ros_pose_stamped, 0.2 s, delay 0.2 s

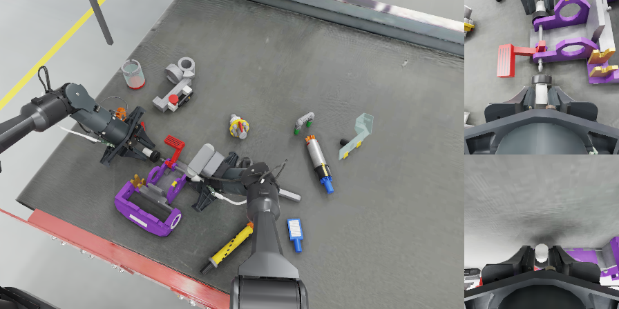R 429 0 23, 12 70 -70, -98 19 1, 17. L 454 162 31, 12 -55 -83, -95 18 -26, 16. Camera 131 -195 760, 46 17 -87, 35 -94 0
right_pose: {position: {x: 0.4293, y: -0.0003, z: 0.0234}, orientation: {x: -0.586, y: 0.712, z: 0.251, w: 0.294}}
right_gripper: {position: 0.0168}
left_pose: {position: {x: 0.4540, y: 0.1618, z: 0.0313}, orientation: {x: 0.584, y: -0.757, z: 0.265, w: 0.124}}
left_gripper: {position: 0.0157}

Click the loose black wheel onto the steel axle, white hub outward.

right_pose: {position: {x: 0.4292, y: -0.0005, z: 0.0234}, orientation: {x: -0.585, y: 0.712, z: 0.251, w: 0.295}}
right_gripper: {position: 0.0000}
left_pose: {position: {x: 0.4548, y: 0.1567, z: 0.0314}, orientation: {x: 0.582, y: -0.759, z: 0.267, w: 0.121}}
left_gripper: {position: 0.0000}
